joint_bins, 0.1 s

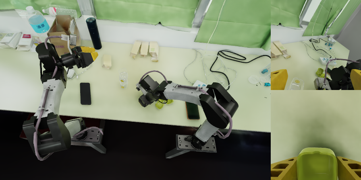R joints 52 98 56 -28 2 8, 226 -27 30, 23 25 -94, 70 -72 -2, 44. L joints 18 63 45 18 78 -32, 297 233 334, 49 -87 0, -74 -42 52, 79. Camera -161 25 852, 48 1 -88, 7 -100 2

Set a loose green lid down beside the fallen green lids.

128 128 128 128 128 128 91 128 128 128 128 128 128 213
